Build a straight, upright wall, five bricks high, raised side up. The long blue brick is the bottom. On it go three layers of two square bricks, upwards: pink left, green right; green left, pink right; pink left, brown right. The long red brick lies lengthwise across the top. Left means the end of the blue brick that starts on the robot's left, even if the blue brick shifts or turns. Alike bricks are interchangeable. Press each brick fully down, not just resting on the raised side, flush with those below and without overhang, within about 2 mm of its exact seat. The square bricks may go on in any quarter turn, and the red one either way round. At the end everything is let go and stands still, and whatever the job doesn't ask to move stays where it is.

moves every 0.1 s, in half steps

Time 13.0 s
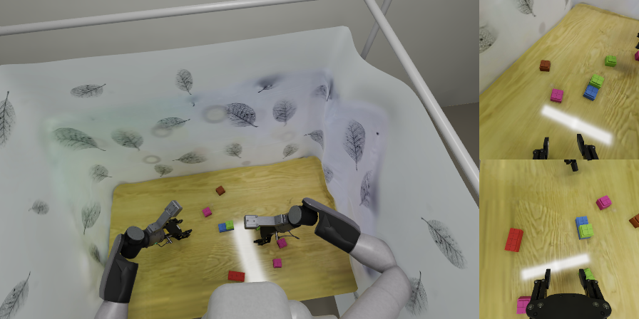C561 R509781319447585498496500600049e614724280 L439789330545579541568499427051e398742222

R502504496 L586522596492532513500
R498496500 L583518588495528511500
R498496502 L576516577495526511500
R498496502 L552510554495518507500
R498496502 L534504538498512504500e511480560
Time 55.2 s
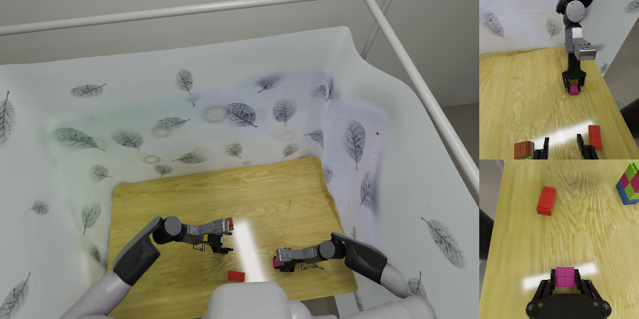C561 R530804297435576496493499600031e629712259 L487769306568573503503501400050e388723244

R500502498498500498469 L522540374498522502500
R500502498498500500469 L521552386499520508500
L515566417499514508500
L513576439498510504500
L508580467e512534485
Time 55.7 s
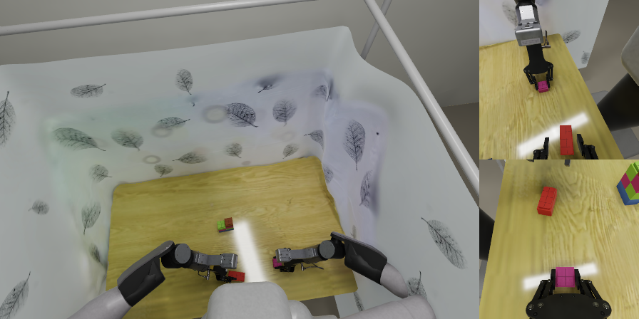C561 R530804297435576495493500600031e629712260 L491785286564577495490501401050e387723237

L506578483e515540488
L505558493
L503542494
L502520498
L502506498
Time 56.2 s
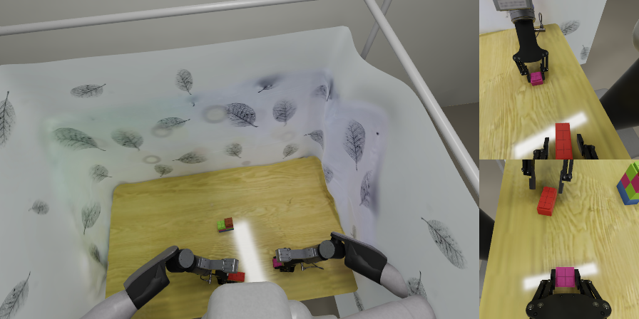C561 R530804297435576495493500600031e629712260 L491796285564576493490500401050e389728235

hold
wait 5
R498486502
R496470504
R475440521
R457418537504496502490
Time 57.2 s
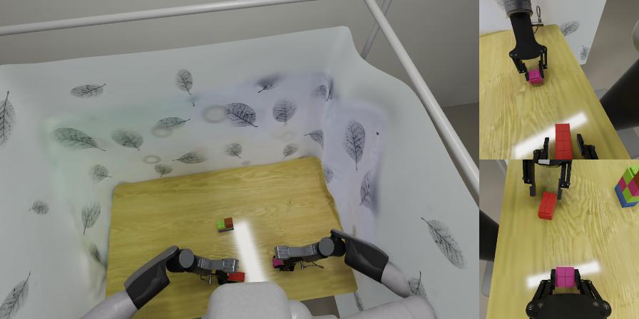C561 R530800297437577494493503600031e630711260 L491796285564576493490500401050e389728235

R427416562506492503490
R407426578506492503490
R387438590506490505490
R380448595506490505490
R376454599506490505490
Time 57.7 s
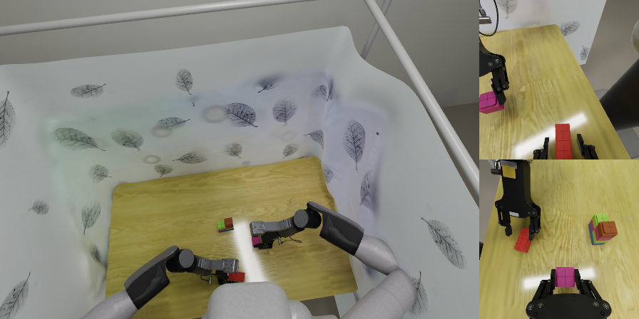C561 R506785316438577489486502599031e615722280 L491796285564576493490500401050e389728235

R378456597506490505490e390536596
R392468584506490503490e394524581
R403476574504492504490
R434490553502496502490
R456498533504496502490
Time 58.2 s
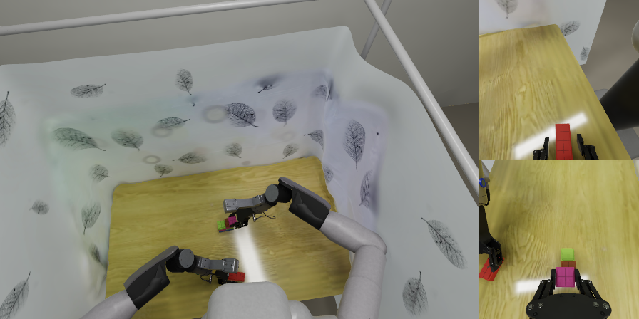C561 R485782333437577487480501598031e594727296 L491796285564576493490500401050e389728235

R478498516
R491494507
R498492504
R498492504
R498494504
R496492504
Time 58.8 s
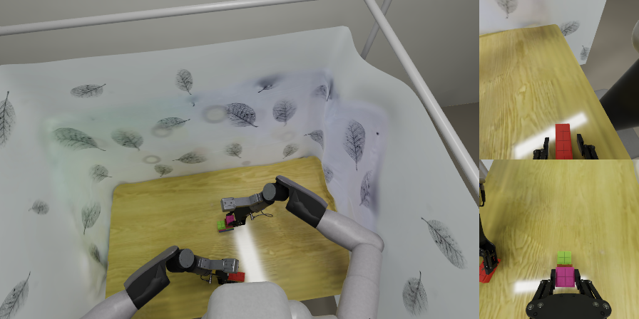C561 R484782334437577486479500598031e591727298 L491796285564576493490500401050e389728235

R498494502
R498496502
hold
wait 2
R490500499
R478500496
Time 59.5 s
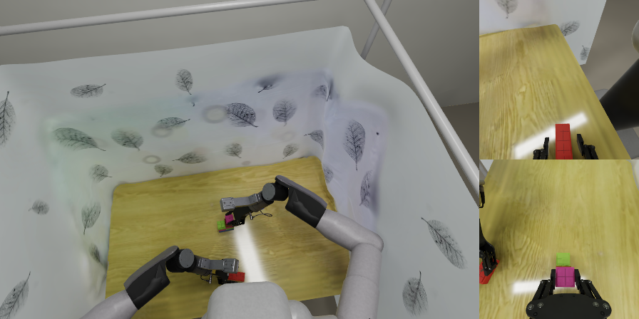C561 R482781334437576487479499598031e590727298 L491796285564576493490500401050e389728235

R467500492
R461502490
R463508490
R467512490
R479518494
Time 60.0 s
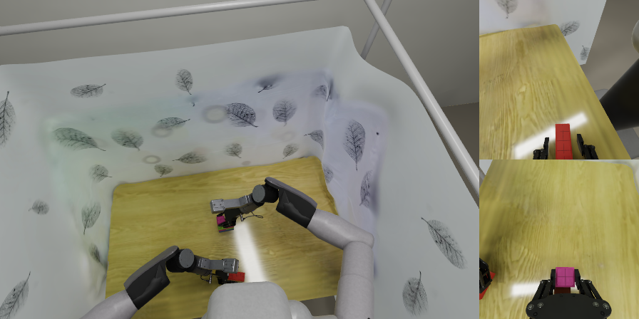C561 R474781333437576488479499598031e585728300 L491796285564576493490500401050e389728235

R489524493
R498528496
R501526494
R502522496
R504518496
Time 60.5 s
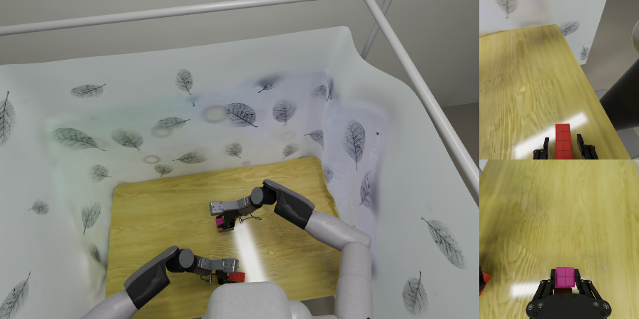C561 R473786333437576487479499598031e583730299 L491796285564576493490500401050e389728235

R502512496
R502508496
R502506496
R502506496
R502506496
R500506496
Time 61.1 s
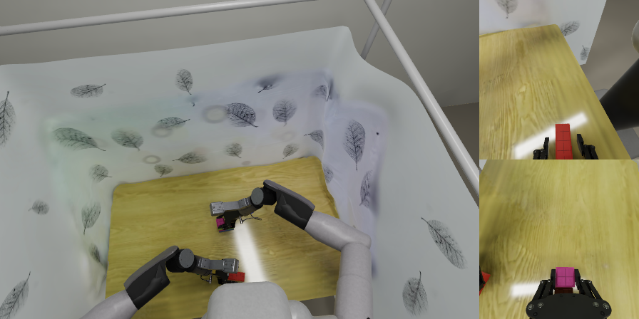C561 R473787332437576487479499598031e584730299 L491796285564576493490500401050e389728235

R500504498
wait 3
R500502498
R502504498
R502506498
R502508500
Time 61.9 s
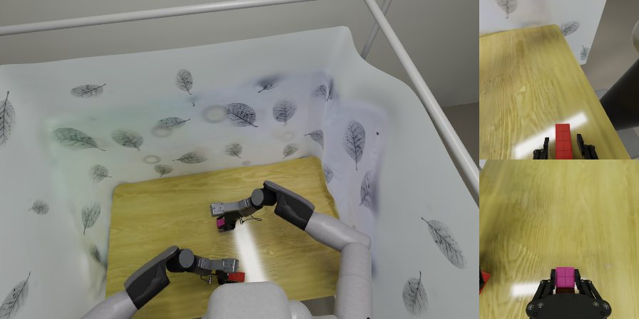C561 R474788332437576487479499598031e584731299 L491796285564576493490500401050e389728235

R502508500
R502510500
R502512500
R502514498
R502508498
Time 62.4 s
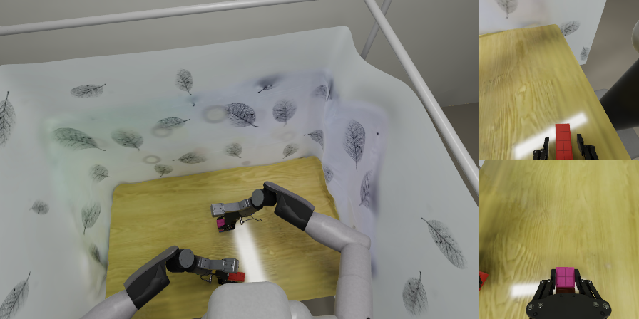C561 R474790332437576487479499598031e584731298 L491796285564576493490500401050e389728235

R502506498
R502506498
R502506498
R502506498
R502506498
R502506498
R502506498
R502506498
R502506498
R502506498
R502506498
R502506498
R502504498498500498519
R502502498498500498519
R506486499498502498517 L502510498
R506464503500502500505 L504520498
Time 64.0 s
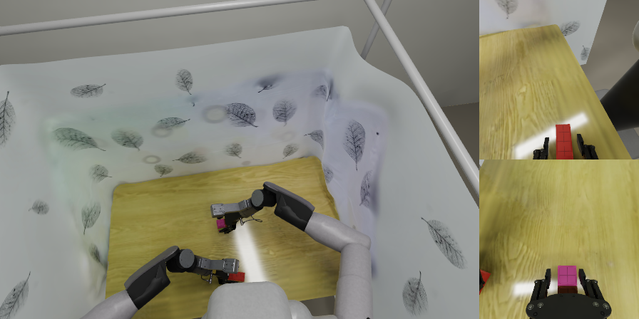C561 R474789331438577486480501598049e585730298 L492797285565576494490501401050e390729235

R514430502 L504536496
R524408499 L504542496
R550406490504506500500 L502534496
R571414482504512498500 L500524496
R598450467502514498500 L498514498
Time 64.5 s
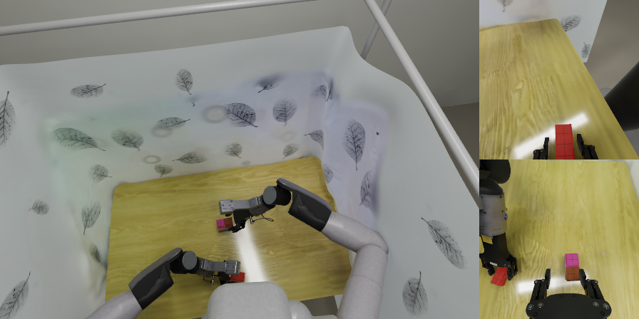C561 R484772329438578489484501599049e595725297 L492804285565576494490500401050e391732235

R613478459502516498500 L498508498
R610516456498516496500 L498504500
R595532459498514496500e578500418
R564534471498510498500e549504439
R538528480500506498500
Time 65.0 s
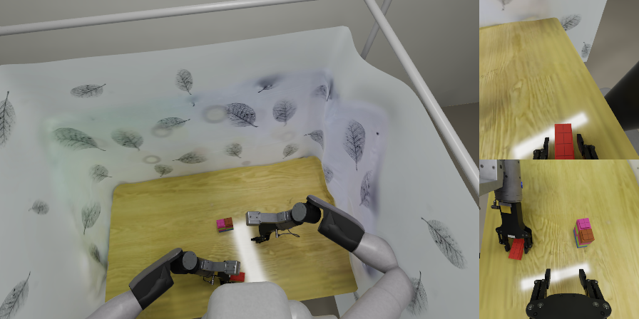C561 R507774320439579497496500600049e615723279 L492804284565576494490500401050e391732235

R515512490 L500500498500500502460
R504502496 L500500500500500502460
L502498500500500500462
L500498500500500500470
L500500500500500500470
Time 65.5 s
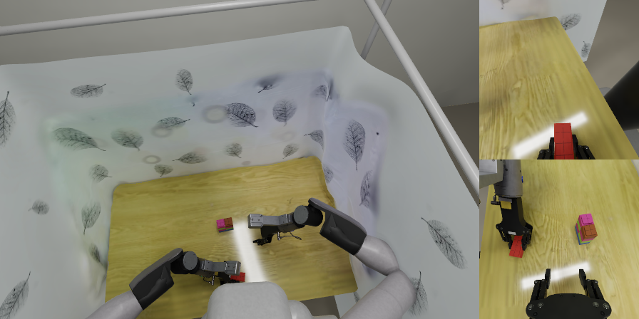C561 R509776319439580498497500600049e617723277 L492805284564577493490500401031e391732235

L500500500500500500470
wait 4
L497488506
L495476511
L480458534502494500490
L468446553502490500490
L453442579502484502490
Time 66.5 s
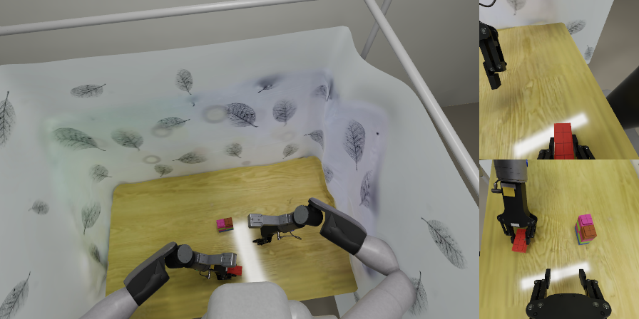C561 R509776319439579498497500600049e617723277 L488796291565576495494499400031e390729236

L445444594504482502490
L435448607504480502490
L433450609502480502490
L433450611502480500490e506504521
L437450608502480500490e507506525
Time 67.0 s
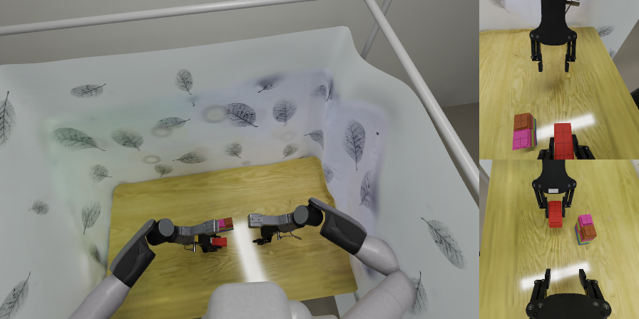C561 R509776319439579498497500600049e617723277 L473783315564577506510499401031e389726241

L447464595502480500490
L454474583502484500490
L467490557502490500490
L477498540502492500490
L492502517
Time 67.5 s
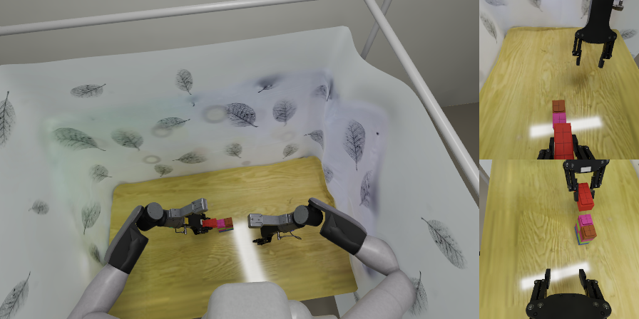C561 R509776319439579498497500600049e617723277 L465780330563577513520500402031e391727246

L497500508
hold
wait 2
L510500503
L522502504
L537506508
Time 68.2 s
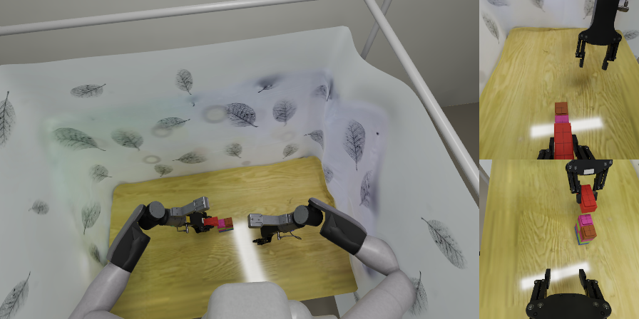C561 R509776319439579498497500600049e617723277 L467780331562577514521500402031e392728247

L549510508
L553510508
L549510508
L540510507
L530510505
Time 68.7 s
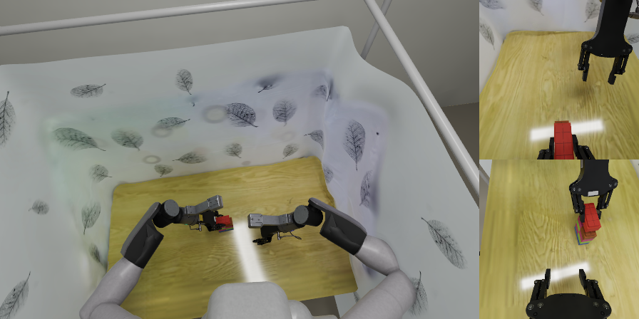C561 R509776319439579498497500600049e617723277 L478782333563577514521500402031e396733253

L516508504e503498508
L508508501e497494506
L500506500
hold
hold
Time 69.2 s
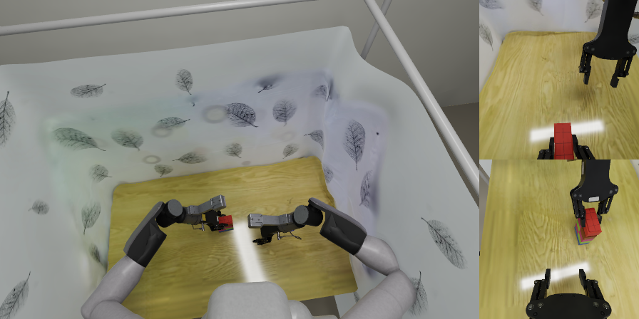C561 R509776319439579498497500600049e617723277 L480783334563577514521500402031e397733254

hold
L498504498
L498506498
L500508498
L500510498
L500510498
L502510496
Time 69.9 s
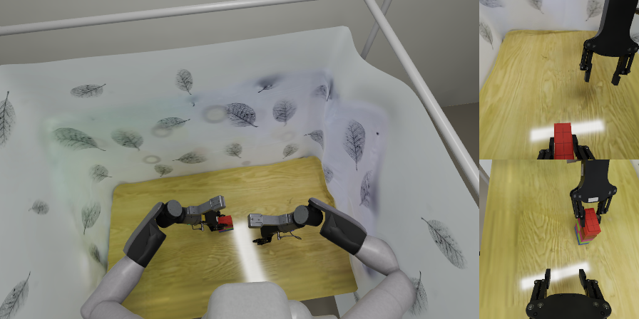C561 R509776319439579498497500600049e617723277 L479784334563577514521500402031e397733254

L502510496
L500514496
L500512496
L498512496
L498510496
L498510496
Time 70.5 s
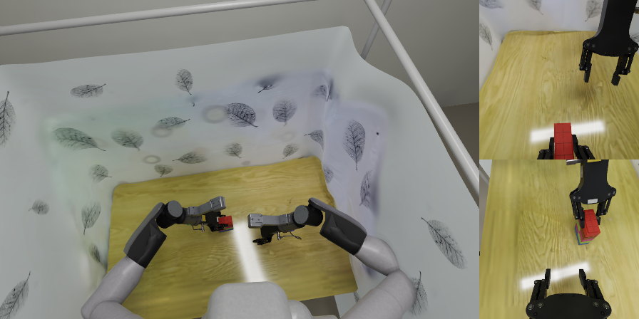C561 R509776319439579498497500600049e617723277 L480785334563576514521501402031e397733254

L498510498
L498508498
L500504498
L500504498
L500504498
L500504498
L500504498
L500504498
L500504498
L500504498
L500504498
L500504498
L500502498500498500520
L500500498500498500520
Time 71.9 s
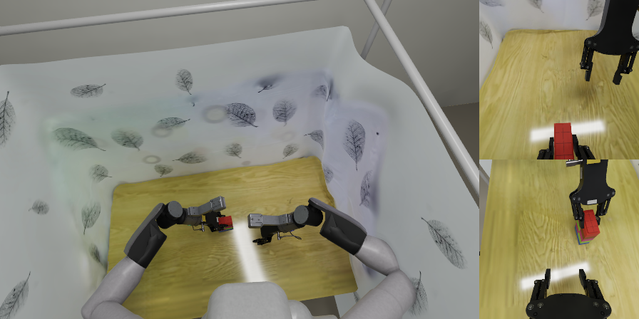C561 R509776319439579498497500600049e617723277 L479786334563577514522500402039e397733253

L491486495500500500517
L482468496
L450446494
L427432490
L407436489
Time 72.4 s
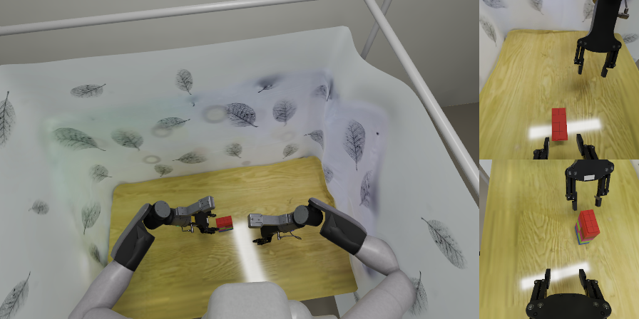C561 R509776319439579498497500600049e617723277 L471779331563577513521499402049e392728249

L401444485
L423462489
L448476494
L478488496
L490492499
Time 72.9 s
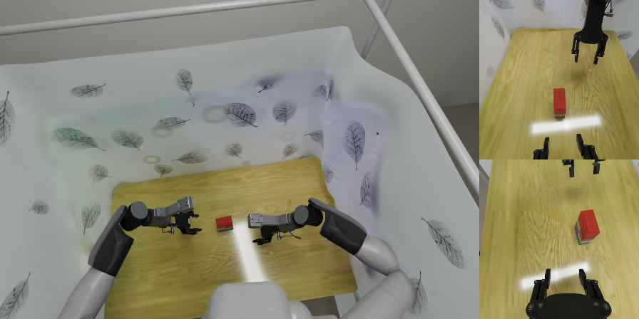C561 R509776319439579498497500600049e617723277 L455772328562577514522500402049e386719241

L500494500
L502492502
L502492502
L502492502
L502494502
L500496502
hold
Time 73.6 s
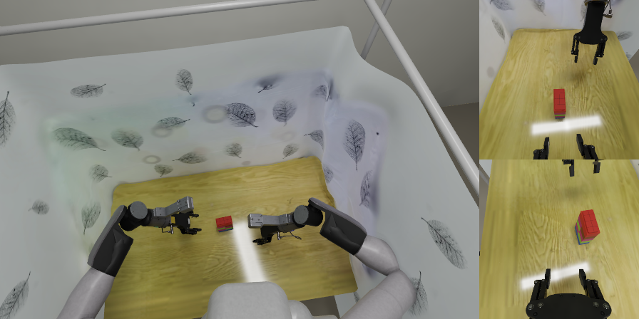C561 R509776319439579498497500600049e617723277 L455771328563577514521500402049e386719241

hold
hold
hold
hold
hold
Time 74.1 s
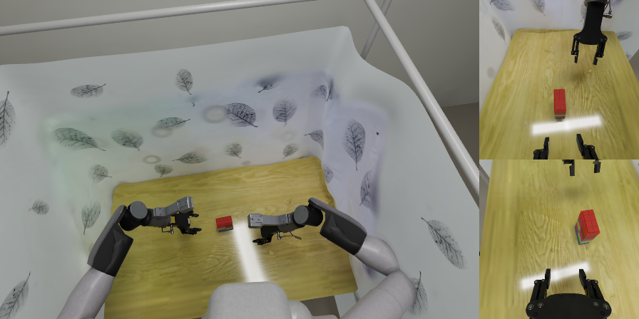C561 R509776319439579498497500600049e617723277 L455771328563577514521501402049e386719241

hold
hold
hold
hold
hold
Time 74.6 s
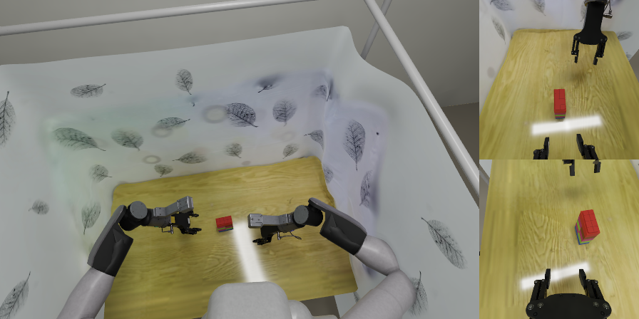C561 R509776319439579498497500600049e617723277 L455771328563577514521501402049e386719241

hold
hold
hold
hold
hold
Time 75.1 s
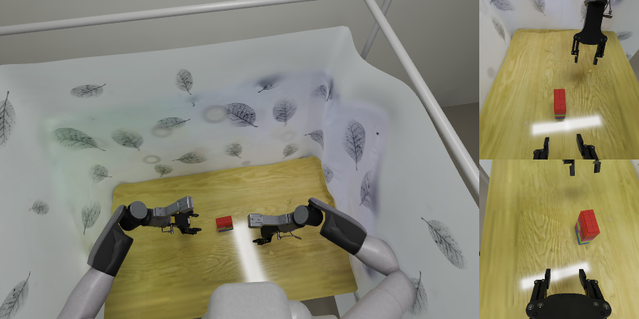C561 R509776319439579498497500600049e617723277 L455771328563577514521501402049e386719241

done
